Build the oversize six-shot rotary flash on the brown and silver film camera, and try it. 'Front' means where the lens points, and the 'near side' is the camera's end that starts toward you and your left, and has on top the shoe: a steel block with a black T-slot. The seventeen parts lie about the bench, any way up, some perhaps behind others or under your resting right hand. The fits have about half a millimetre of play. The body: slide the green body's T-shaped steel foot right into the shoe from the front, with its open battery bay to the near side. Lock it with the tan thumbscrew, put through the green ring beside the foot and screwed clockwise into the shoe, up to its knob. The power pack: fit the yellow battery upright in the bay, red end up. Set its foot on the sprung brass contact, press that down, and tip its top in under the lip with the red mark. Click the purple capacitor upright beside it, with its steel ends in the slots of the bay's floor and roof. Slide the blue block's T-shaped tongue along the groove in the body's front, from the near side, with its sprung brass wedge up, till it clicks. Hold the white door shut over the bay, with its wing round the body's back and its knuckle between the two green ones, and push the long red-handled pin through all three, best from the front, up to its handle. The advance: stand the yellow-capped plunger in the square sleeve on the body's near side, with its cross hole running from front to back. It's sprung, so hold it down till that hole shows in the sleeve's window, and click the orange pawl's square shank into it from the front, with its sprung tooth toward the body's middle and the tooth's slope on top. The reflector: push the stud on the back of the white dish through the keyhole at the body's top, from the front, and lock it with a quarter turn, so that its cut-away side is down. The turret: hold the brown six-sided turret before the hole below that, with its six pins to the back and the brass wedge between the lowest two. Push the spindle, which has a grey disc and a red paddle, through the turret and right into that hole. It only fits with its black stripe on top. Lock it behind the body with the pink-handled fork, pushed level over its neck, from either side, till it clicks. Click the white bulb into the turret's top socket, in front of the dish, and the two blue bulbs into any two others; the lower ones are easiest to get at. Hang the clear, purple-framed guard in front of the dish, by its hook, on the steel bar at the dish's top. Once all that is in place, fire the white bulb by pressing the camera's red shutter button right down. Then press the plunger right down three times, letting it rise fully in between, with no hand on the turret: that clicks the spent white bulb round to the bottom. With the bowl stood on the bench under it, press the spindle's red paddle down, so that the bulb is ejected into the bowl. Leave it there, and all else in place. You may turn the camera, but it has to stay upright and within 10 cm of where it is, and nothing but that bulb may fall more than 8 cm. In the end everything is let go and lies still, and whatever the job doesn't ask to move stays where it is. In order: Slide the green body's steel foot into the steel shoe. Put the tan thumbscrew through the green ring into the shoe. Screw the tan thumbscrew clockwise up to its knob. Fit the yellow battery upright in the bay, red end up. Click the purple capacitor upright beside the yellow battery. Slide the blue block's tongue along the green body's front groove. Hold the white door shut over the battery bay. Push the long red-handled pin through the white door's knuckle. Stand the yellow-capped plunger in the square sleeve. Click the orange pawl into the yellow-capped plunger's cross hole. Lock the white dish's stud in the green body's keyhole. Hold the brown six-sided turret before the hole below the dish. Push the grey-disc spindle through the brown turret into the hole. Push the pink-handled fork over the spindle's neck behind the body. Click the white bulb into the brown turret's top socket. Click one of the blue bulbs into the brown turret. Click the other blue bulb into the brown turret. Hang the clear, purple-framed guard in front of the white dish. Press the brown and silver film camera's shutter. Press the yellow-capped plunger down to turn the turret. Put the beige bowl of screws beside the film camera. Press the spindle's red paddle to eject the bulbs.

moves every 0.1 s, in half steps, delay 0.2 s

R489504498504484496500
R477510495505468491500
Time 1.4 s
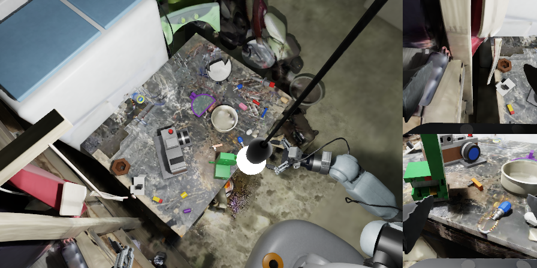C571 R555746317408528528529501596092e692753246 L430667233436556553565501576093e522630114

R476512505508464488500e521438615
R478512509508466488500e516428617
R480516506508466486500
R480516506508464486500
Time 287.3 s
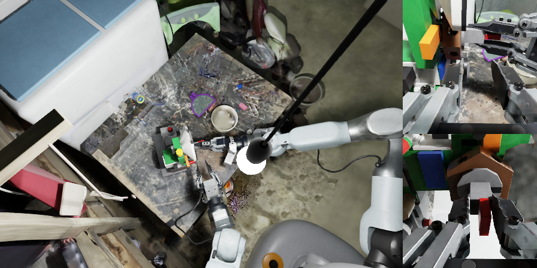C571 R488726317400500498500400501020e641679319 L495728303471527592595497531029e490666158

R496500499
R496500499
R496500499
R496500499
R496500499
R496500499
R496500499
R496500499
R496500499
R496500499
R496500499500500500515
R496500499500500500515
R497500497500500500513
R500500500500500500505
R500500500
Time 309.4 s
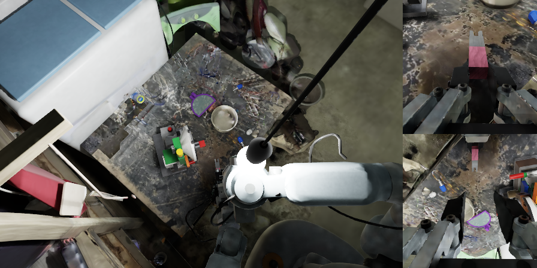C571 R516700288497596526400499491029e608616268 L514764299490550586599499512018e489677164

hold
L503486476
L505470450
L508464439
L514466439
L514466439
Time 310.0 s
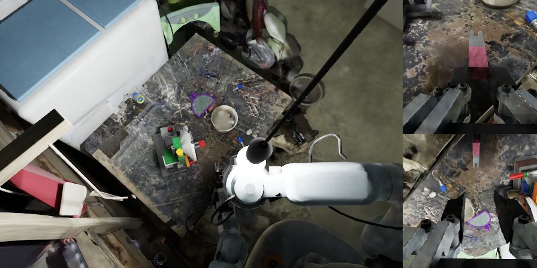C571 R516700288497596526400499491029e608616268 L514760292490550586599499513018e488674157

L514464439
L504460449499502504490
L497458456497502509490
L475440471495500520490
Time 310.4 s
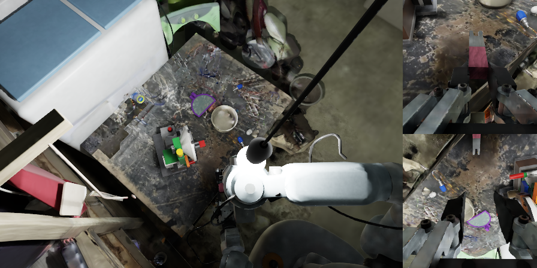C571 R516700288497596526400499491029e608616268 L515752279489550586599501512018e490666145

L460428481490500529490
L449416493490500534490
L445416498490502537490
L442428500491502538490
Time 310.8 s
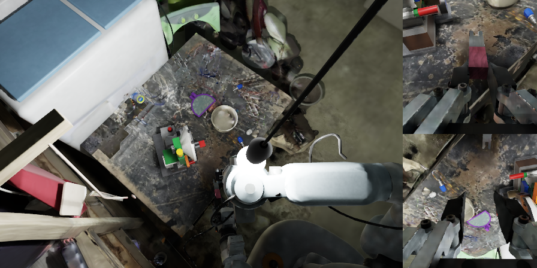C571 R516700288497596526400499491029e608616268 L508740275480553582598519511018e494657139

L439436503494500538490
L439450503493500537490
L441452505493502537490
L442456506494502538490
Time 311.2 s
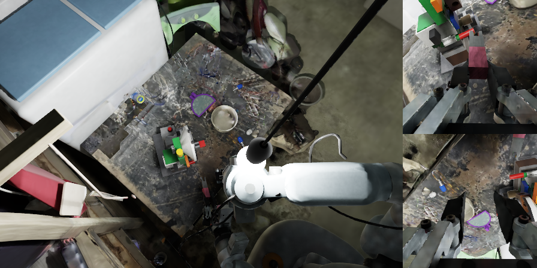C571 R516700288497596526400499491029e608616268 L496728275467551579589545508018e500646138

L444462507494502538490
L448470509494502538490
L448472509497502538490
L454482511497502538490
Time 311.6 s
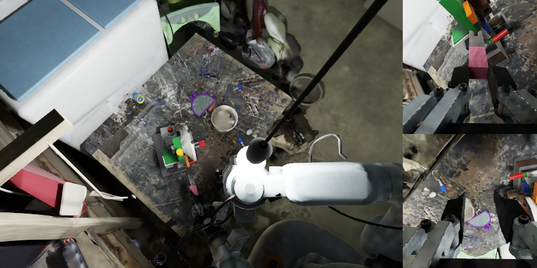C571 R516700288497596526400499491029e608616268 L485720276455544578574568504018e504640141

L456486511497502538490e514482541
L464494515498504537490e511488546
L467496515498506537490
L472506518498506537490
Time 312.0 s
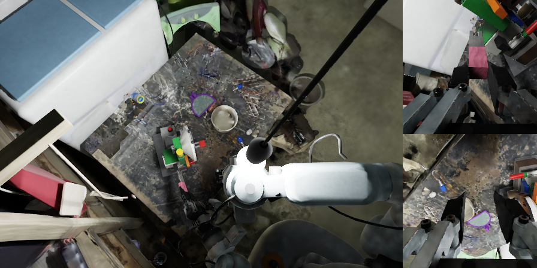C571 R516700288497596526400499491029e608616268 L476716279446530579549587501018e506638150

L475512518501506537490
L485528519501506537490
L491538522501506537490
L499544524500508533490e469562553
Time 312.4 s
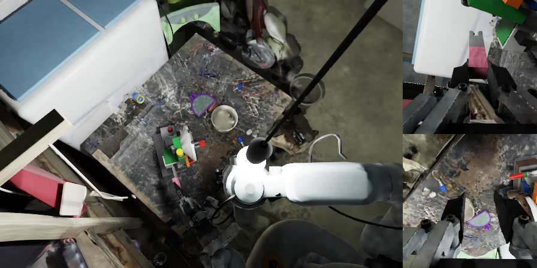C571 R516700288497596526400499491029e608616268 L472717282444515581527596501018e505641159

L498540523501506528490e467564538
L496530519502504521490
L502518521500504514490
L503508520499502507490
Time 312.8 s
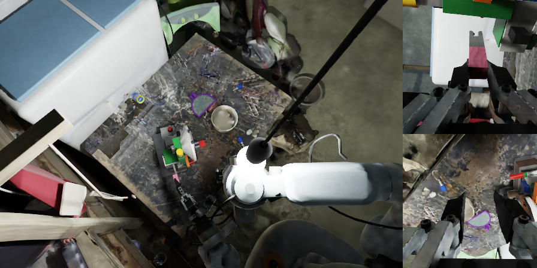C571 R516700288497596526400499491029e608616268 L472725287446503584507600500018e500650168

L505502518502502504490e489522506
L503502517e487524502
L500506514500500503490
L503502517
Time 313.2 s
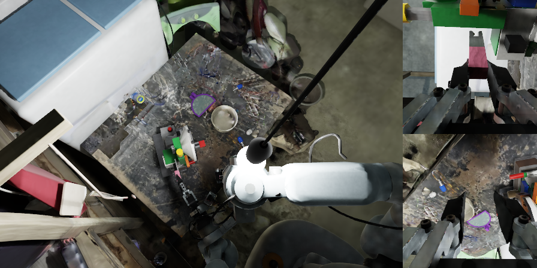C571 R516700288497596526400499491029e608616268 L473727290447501585503600500018e499654172

L508502518502502504490
L505500513e492518503
L503500506e491514497
L499498501
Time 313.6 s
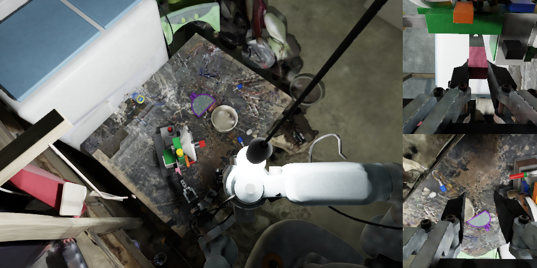C571 R516700288497596526400499491029e608616268 L474727293448500585500600500018e499656173

hold
hold
L500498508
L500498514
L501500517501498499490
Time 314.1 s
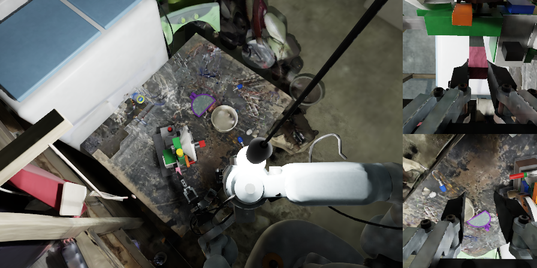C571 R516700288497596526400499491029e608616268 L473727293447500585500600500018e498657173

L502500510
L503500506
hold
hold
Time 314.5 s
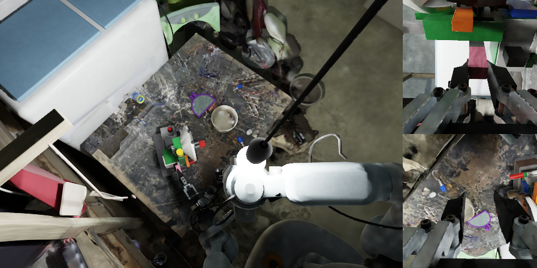C571 R516700288497596526400499491029e608616268 L474727295447500585501600501018e498658174

hold
L501498501501502499490
hold
hold
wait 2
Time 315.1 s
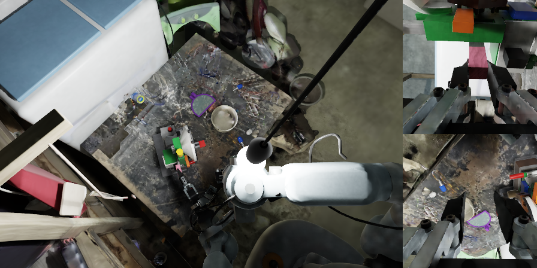C571 R516700288497596526400499491029e608616268 L474727295447500585502600501018e498658175

hold
L499500504
L497500509
L498500511
L499502510
L499502507
Le494508495
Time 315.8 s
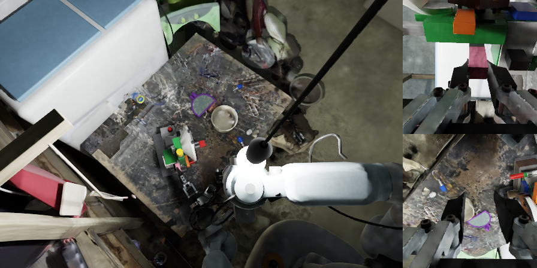C571 R516700288497596526400499491029e608616268 L473727297447500585501600501018e498658175

Le493508493
hold
hold
hold
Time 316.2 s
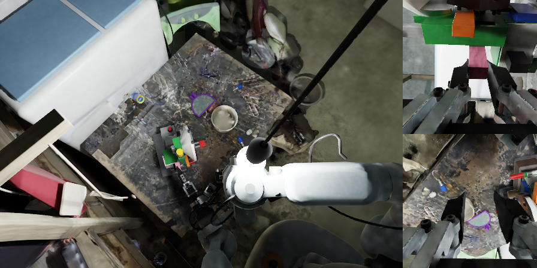C571 R516700288497596526400499491029e608616268 L473727297447500585502600501018e498659175

L500500506
L498500511
L496500510
L498500511
L496500513
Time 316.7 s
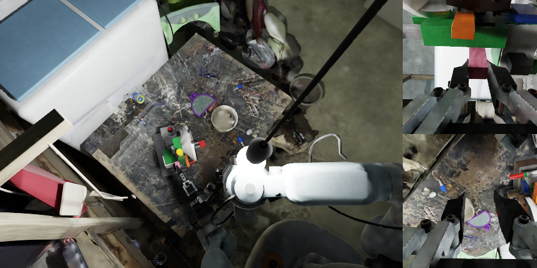C571 R516700288497596526400499491029e608616268 L473727299447500585502600501018e498659175

L498500511
L499500504e494508495
Le494508492
hold
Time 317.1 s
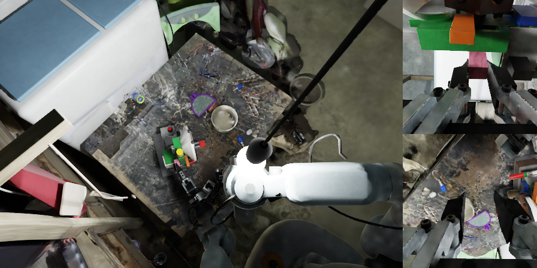C571 R516700288497596526400499491029e608616268 L472727300447500585501600501018e498660176

hold
hold
L500500500499500499515
L500500500499500499515
L500498500500500500513
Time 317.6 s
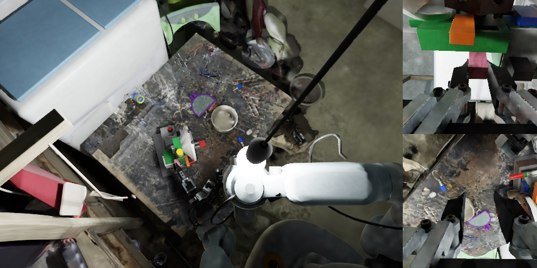C571 R516700288497596526400499491029e608616268 L472727300447500585502600501018e497661176

L500498500500500500505
hold
hold
hold
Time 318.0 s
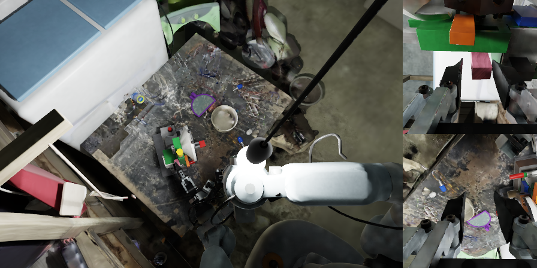C571 R516700288497596526400499491029e608616268 L472727300447500585502600501031e497660175

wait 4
R511520521500508500513 L515500478
R521540539500516500513 L528500455
R533554550500520497510 L538504445
R524538528500512497500 L524506465
R521536528500512497500 L511504488
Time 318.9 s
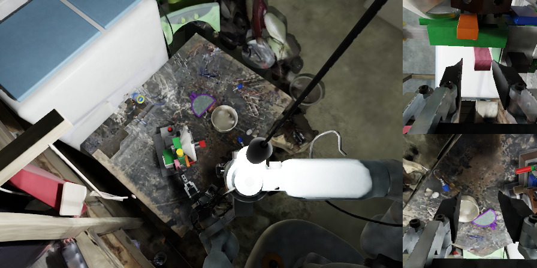C571 R519706294498596527400498500041e609617270 L476726294447500585502600501031e497659172

R524544536500516500500
R533556547500522497500 Le507492510
R524538528500512497500e496502504 Le507492510
R521536528499512499500
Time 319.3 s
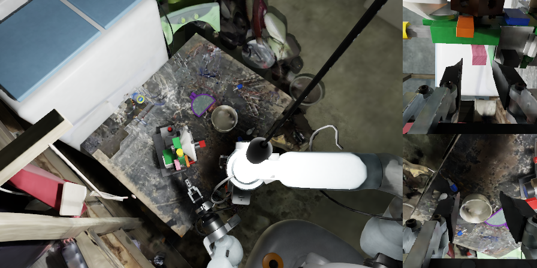C571 R523713301502596527401499511042e609618272 L477727292447501585503600501031e497659171

R525544537500516500500
R533554547500520497500
R524538528500512497500
R521536528499512499500
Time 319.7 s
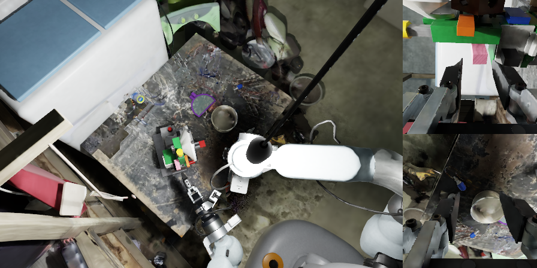C571 R527721308505596527402499522042e608619275 L478727292447500585502600501031e497658172

R525544537500518500500
R534556548500522497500
R522538526498512496500
R519536526499512499500
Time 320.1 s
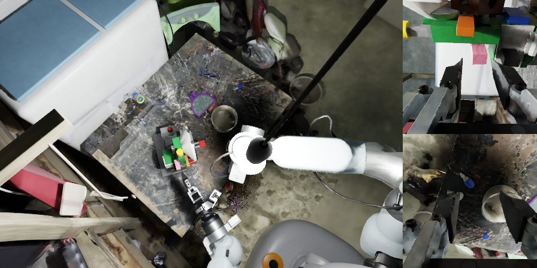C571 R531729316508596527406499533042e607621278 L478727292447500585502600501031e497658172

R522542537500518500500
R533554547499522499500
R521534528499512499500
R516532529500512500500
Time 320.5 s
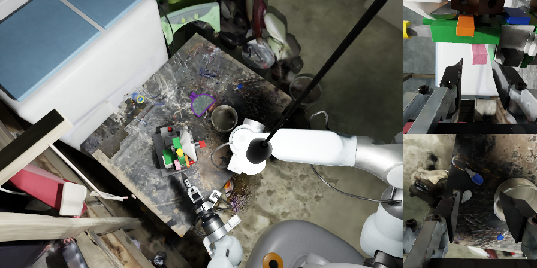C571 R536737322512596525410500543042e606624282 L478727292447500585502600501031e497658172

R520542538500516500500
R533556547499522499500
R521534530500514500500
R518532531500512500500
